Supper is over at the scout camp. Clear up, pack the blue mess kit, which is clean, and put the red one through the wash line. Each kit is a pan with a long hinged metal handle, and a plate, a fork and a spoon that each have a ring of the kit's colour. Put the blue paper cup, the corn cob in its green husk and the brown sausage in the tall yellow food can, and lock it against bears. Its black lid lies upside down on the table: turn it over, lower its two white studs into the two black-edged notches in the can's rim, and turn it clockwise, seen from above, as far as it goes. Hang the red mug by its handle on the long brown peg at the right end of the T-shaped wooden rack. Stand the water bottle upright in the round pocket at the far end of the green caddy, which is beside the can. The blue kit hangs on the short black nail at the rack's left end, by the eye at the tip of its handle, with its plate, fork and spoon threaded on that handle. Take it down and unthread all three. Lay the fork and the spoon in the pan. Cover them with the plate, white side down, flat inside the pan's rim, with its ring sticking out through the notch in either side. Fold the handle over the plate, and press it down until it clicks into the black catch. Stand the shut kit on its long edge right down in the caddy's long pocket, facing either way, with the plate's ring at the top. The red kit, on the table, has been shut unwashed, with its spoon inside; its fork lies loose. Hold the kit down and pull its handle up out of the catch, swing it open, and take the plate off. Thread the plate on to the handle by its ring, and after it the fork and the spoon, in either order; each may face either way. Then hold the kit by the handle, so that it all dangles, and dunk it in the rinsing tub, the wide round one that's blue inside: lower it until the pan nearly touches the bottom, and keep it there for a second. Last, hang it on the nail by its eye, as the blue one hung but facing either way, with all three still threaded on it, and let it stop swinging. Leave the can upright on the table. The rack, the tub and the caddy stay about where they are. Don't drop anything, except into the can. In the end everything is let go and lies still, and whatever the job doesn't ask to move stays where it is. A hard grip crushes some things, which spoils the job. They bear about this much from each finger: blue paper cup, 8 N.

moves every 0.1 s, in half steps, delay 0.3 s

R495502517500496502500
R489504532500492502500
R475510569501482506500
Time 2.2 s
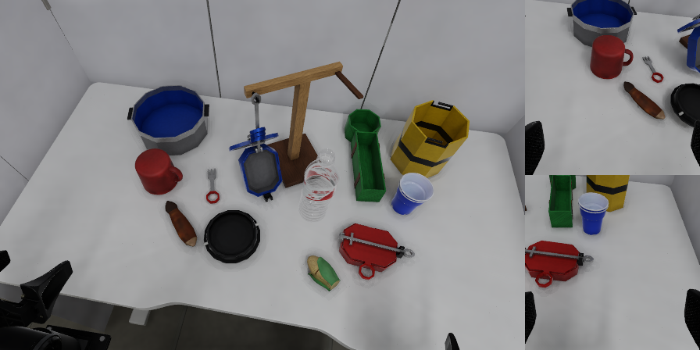C559 R577624256521552583598488482100 L423621282522554581598487483100

R464516597501476508500
R451518620504470510500
R444518629504470510500
R437520630506470509500
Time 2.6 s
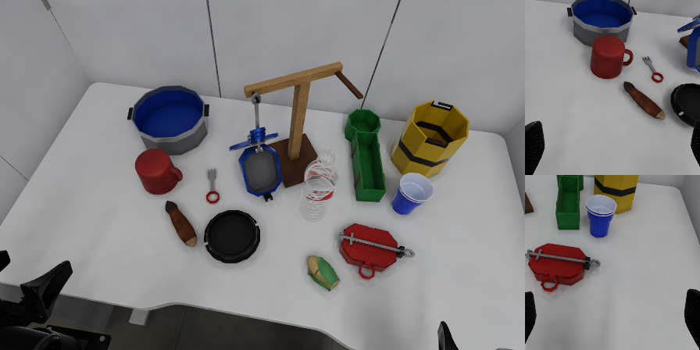C559 R575625262516553583599490488100 L423621282522554581598487483100

R432520627507470507500
R425518622509472507500
R423516620512476508500
R420518617512478508500
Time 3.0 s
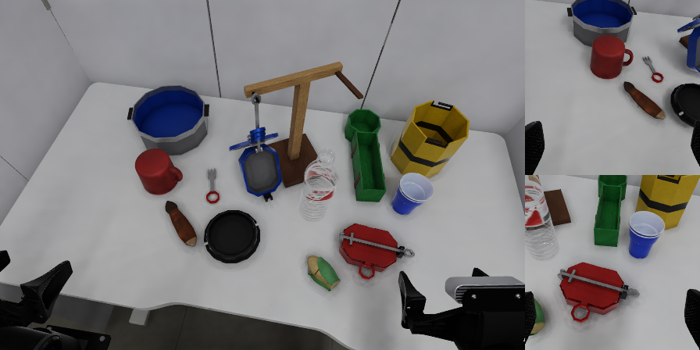C559 R565629283498554584600495505100 L423621282522554581598487483100

R420516615511478506500
R422510604513482504500
R427508595513484504500
R438508577511488502500
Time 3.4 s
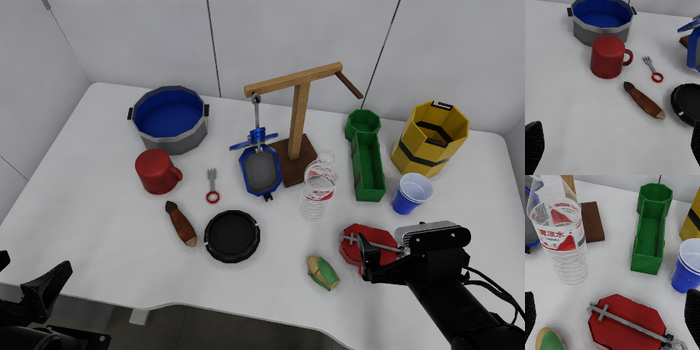C559 R553635301484552584598499519100 L423621282522554581598487483100

R446504566511490502500
R459502547508494501500
R469500536506496501500
R484496523506498501500
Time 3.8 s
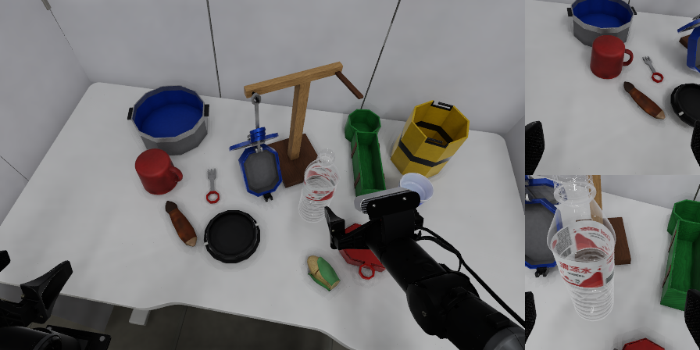C559 R542639316476550583596500527100 L423621282522554581598487483100

R490494514
R493492509
R495492507
R495492507
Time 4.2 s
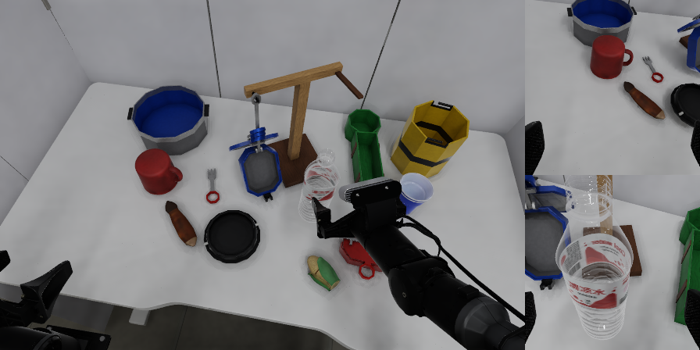C559 R538641320475549584596501529100 L423621282522554581598487483100

R495492507
R497494505
R498496502
hold
hold
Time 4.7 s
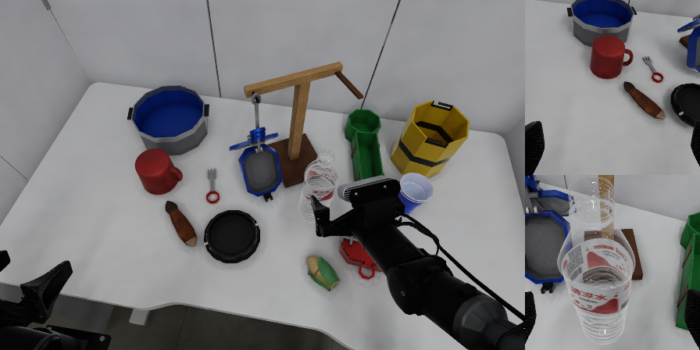C559 R537640321474547584596500529100 L423621282522554581598487483100

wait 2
R491510510494498499500
R485520519489496496500
R473538535483496495500
R467552544481494493500
R471552547485496494500
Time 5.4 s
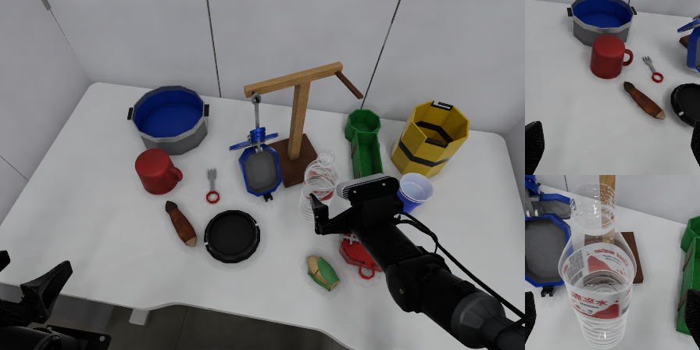C559 R537640322474547584595500530100 L423621282522554581598487483100

R479546544489498498500
R487534533
R492524526
R496512515
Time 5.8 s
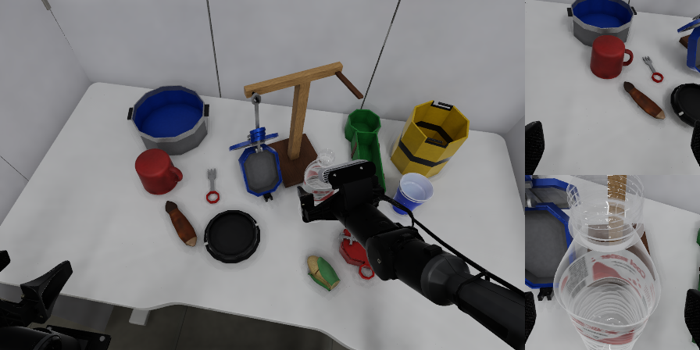C559 R532647330473554580595500532100 L423621282522554581598487483100

R499504508
R500500502502500500460
R500498502502500500460
R502500500500500500460
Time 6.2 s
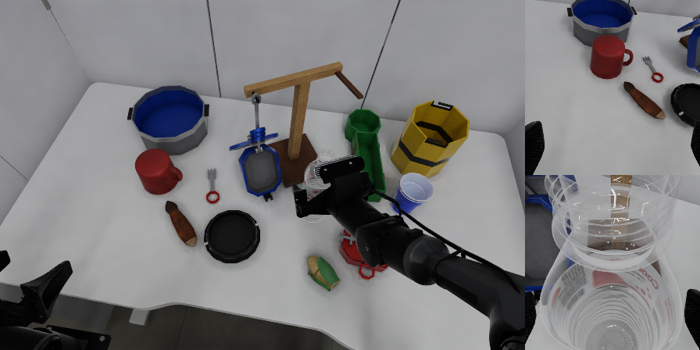C559 R530651334473556578595500533100 L423621282522554581598487483100

R502500500500500500460
R502500500500502500460
R502500498500500500460
R502500498500500500460
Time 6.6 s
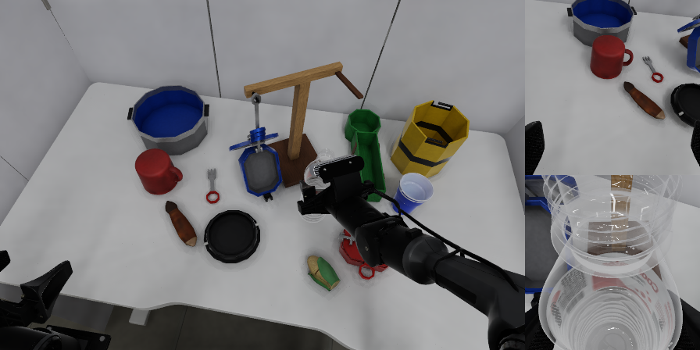C559 R530651334473556578594500533064 L423621282522554581598487483100

hold
R500502500
R500502498
R500500498
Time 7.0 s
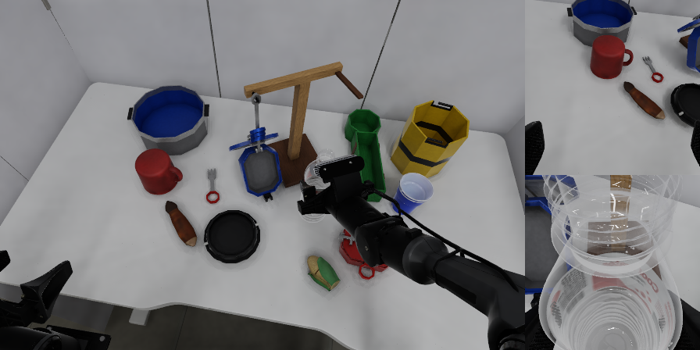C559 R530651334473556579595500532064 L423621282522554581598487483100

R502484500
R502468500
R506444501498502500490
R511418506
R534404523504510501490
R557398537509516503490
R585398547507524503490
R602400550504528501490
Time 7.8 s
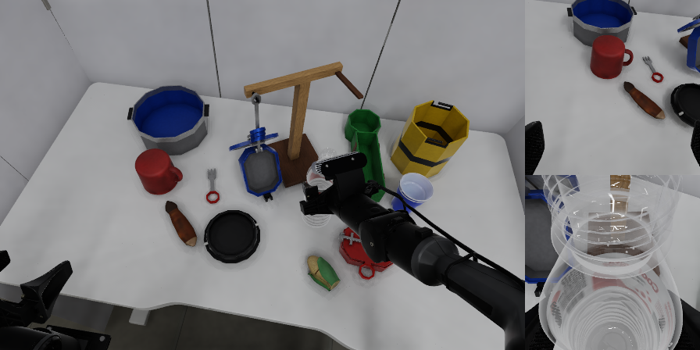C559 R532648332474561575595500532064 L423621282522554581598487483100

R606400553504528501490
R605396556504528501490
R594392563508528501490
R585390571511528502490
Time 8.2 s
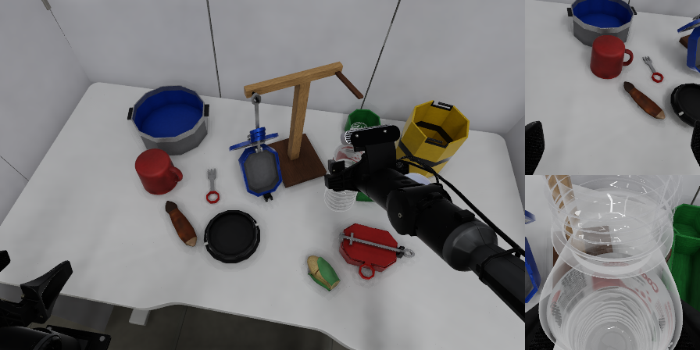C559 R545637338484563576598500520064 L423621282522554581598487483100

R571396587513526504490
R561402599513524504490
R547416614515522504490
R538428621514520502490
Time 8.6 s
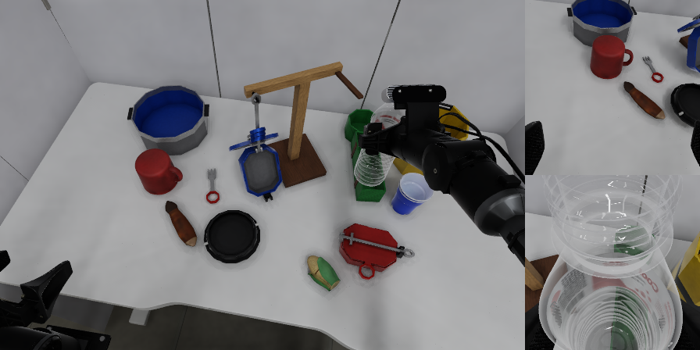C559 R559626347495563577600500507064 L423621282522554581598487483100

R531452625512518500490
R525470626510516498490
R519490614510516498490
R512504606510516496490
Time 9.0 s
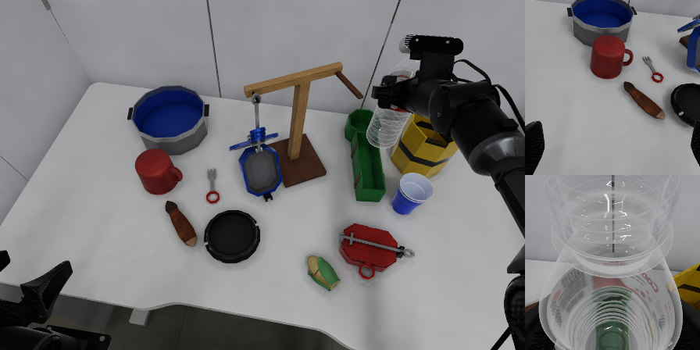C559 R567618367505561579600501493064 L423621282522554581598487483100

R498510584512516496490
R485508567513514496490
R481506542514508498490
R484502525516504499490
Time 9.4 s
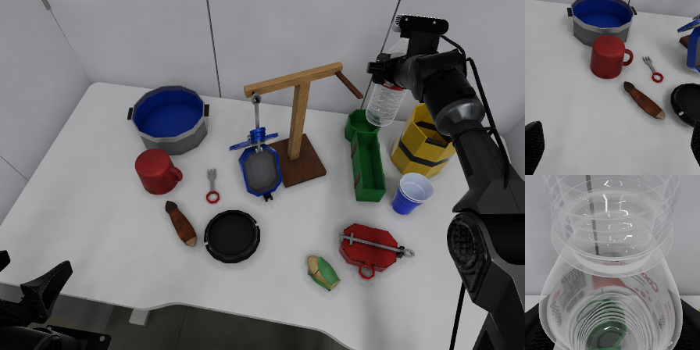C559 R571625386513562578599500483064 L423621282522554581598487483100

R492490515516502499490
R496480513516500499490
R498468511514498500490
R495460509514498500490
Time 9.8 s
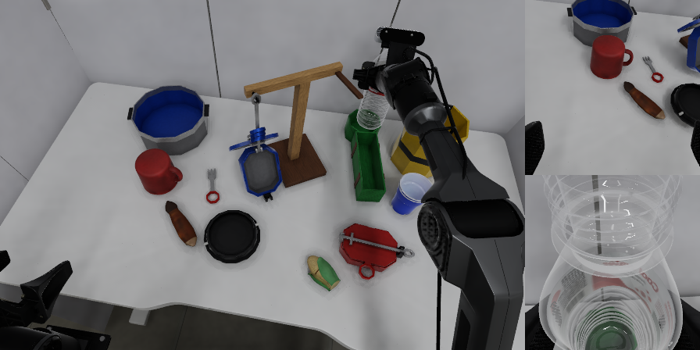C559 R569635392519562576597498478064 L423621282522554581598487483100

R495454507512498500490
R495452507512498500490
R495452507512498500490
R495452507512498500490
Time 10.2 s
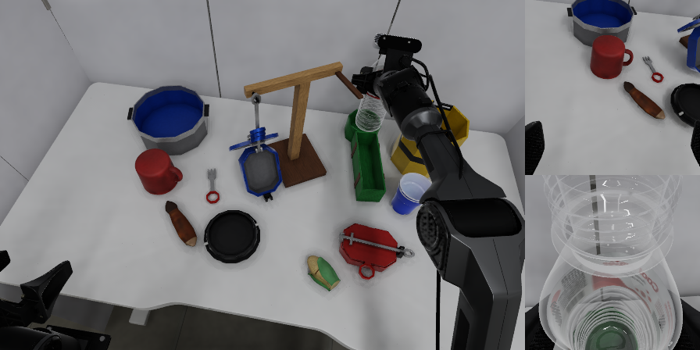C559 R569638392519561577597498477064 L423621282522554581598487483100

R497456507512498500490
R497460505510498500490
R496468503508498499490
R498482502
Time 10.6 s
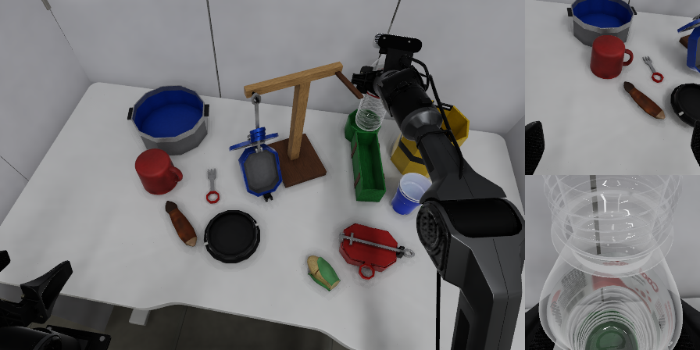C559 R569637393519560578597499477064 L423621282522554581598487483100

R498494502
hold
hold
R500504500
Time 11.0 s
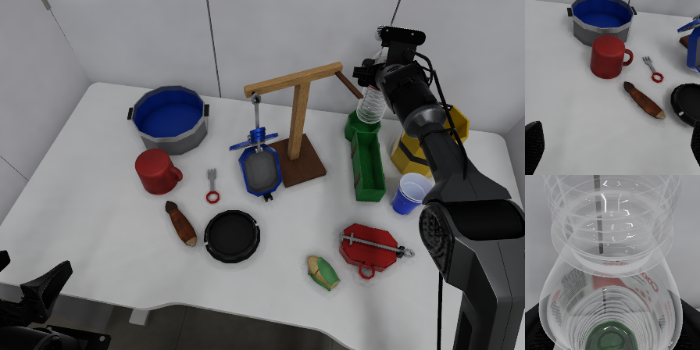C559 R569632393519556581598499478064 L423621282522554581598487483100

R500504500
R500504500
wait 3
R500510500
R498520500
R498530502
R498540500
R498550498
R500554498494500503490
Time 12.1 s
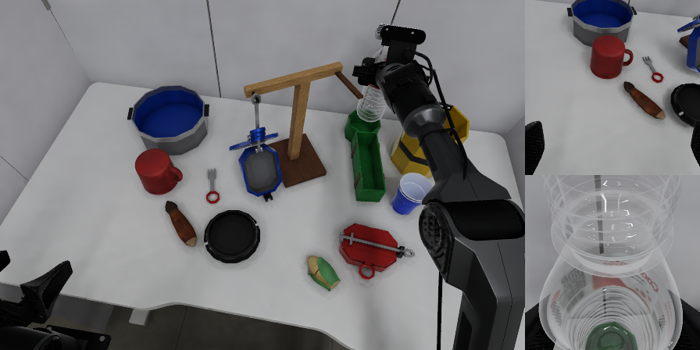C559 R569632394519555581598499478064 L423621282522554581598487483100

R502560498
R504566497
R506570497
R506572497
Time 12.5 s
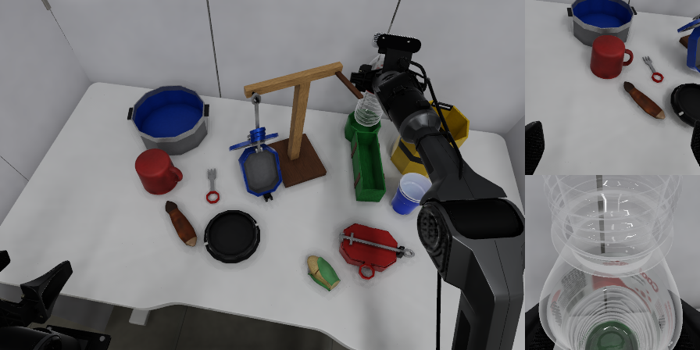C559 R569637394518555581598499478064 L423621282522554581598487483100

R504560497
R504550497
R506534497
R505522495
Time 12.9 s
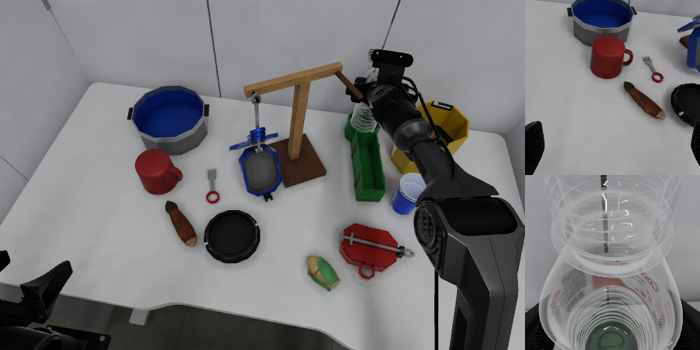C559 R568646394518556581598500479064 L423621282522554581598487483100

R505518495
R507516493
R507516493
R507516493
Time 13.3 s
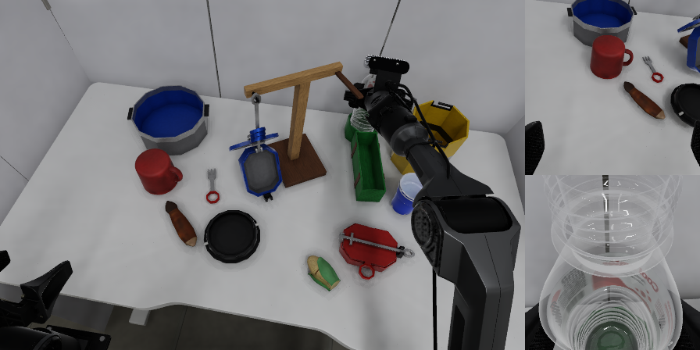C559 R568649394517555581598500479064 L423621282522554581598487483100

R507512495
R506508497
R506508497
R506506497
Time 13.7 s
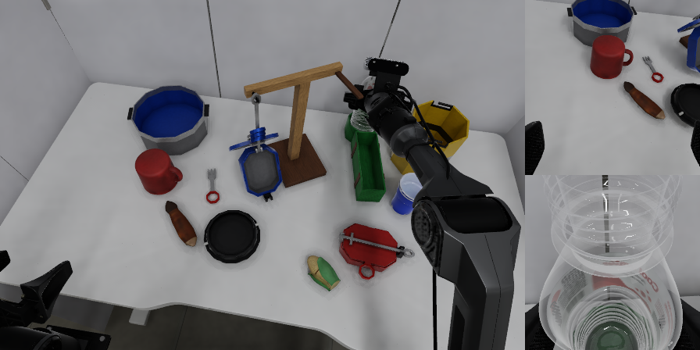C559 R568650394517556581598500479064 L423621282522554581598487483100

R506506497
R504506497
R504506497
R504506497
R504506497
R504506497
R504504497
R504504499
R504504499
R502504500
R502504500
R502504500
R502504500
hold
R502504500
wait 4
R502502500500502498532
R502502500500502500532
R500502500500500500527
R492500501502498502507
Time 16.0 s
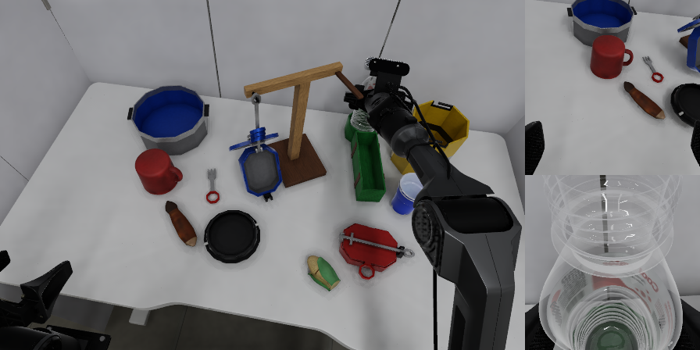C559 R568650393517556581598500479066 L423621282522554581598487483100

R488500502
R488500502
R488500502
R486494486
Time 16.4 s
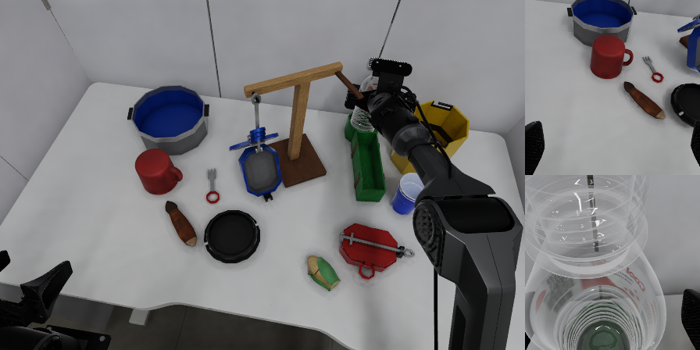C559 R570650393519556580597499477095 L423621282522554581598487483100

R485486472
R480466442
R477442423500498500500
R486440403500492498500
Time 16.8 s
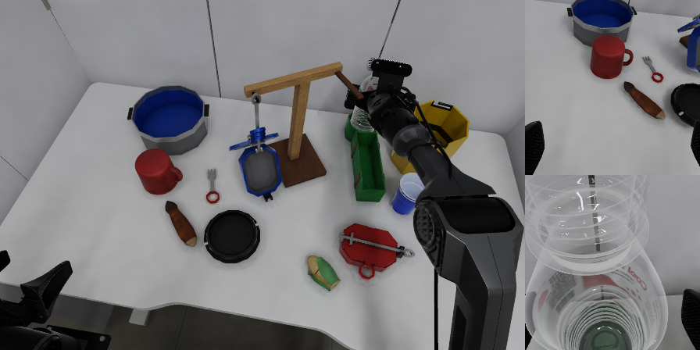C559 R569650392519556580597500477095 L423621282522554581598487483100

R498448393499486496500
R519466383499480496500
R536482378499478496500
R554502375495480497500
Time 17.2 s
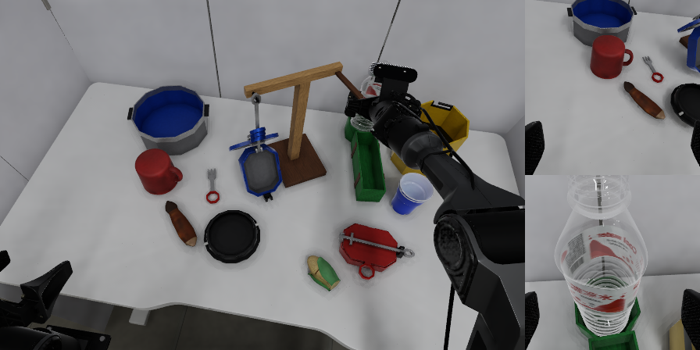C559 R567643379517557580598499480095 L423621282522554581598487483100

R557516377494482499500
R553534382490484500500
R550546386488484502500
R544550399486484502500
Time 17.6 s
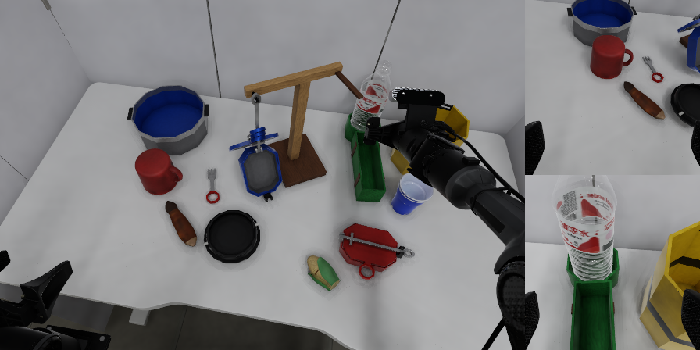C559 R572640359509558581600498491095 L423621282522554581598487483100

R537548409486484502500
R530538426490486504500
R526530437492488503500
R521520454496490501500
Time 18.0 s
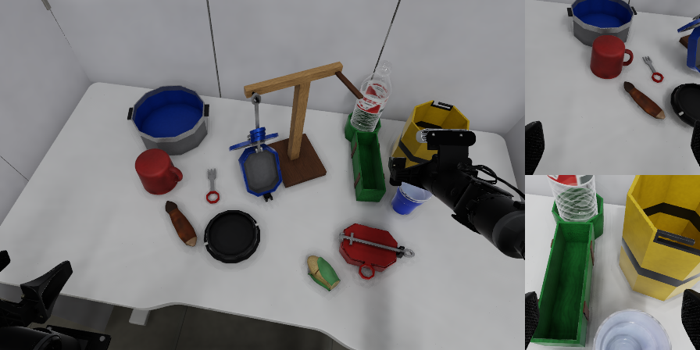C559 R581647341501564577600499500095 L423621282522554581598487483100

R516512463498492498500
R511506478
R506502487
R503500493
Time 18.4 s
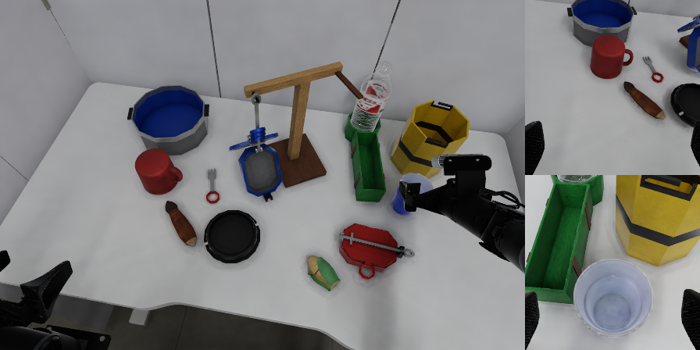C559 R585652332495567574600501506095 L423621282522554581598487483100

R501500494
R501500494
R501500494
R501500496
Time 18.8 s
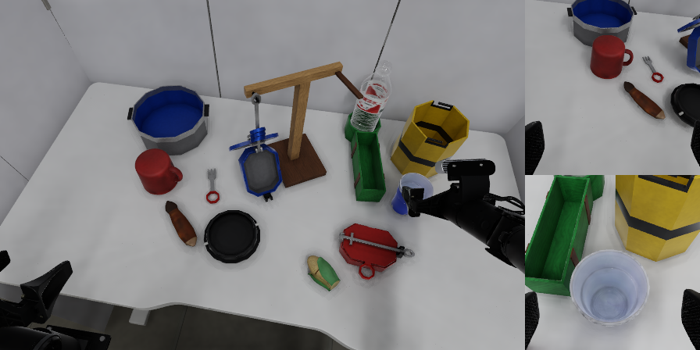C559 R586653330494567574600501508095 L423621282522554581598487483100

hold
hold
hold
R499512506
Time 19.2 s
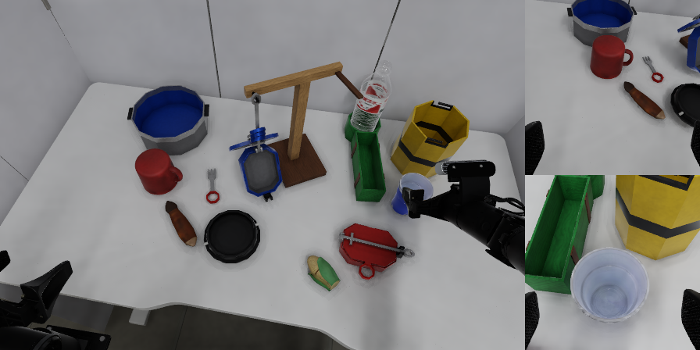C559 R586652329494567574600500508095 L423621282522554581598487483100

R496522513
R494542523
R493558532
R492558536498500502495
R494550539500500502495
R494532539502500502495
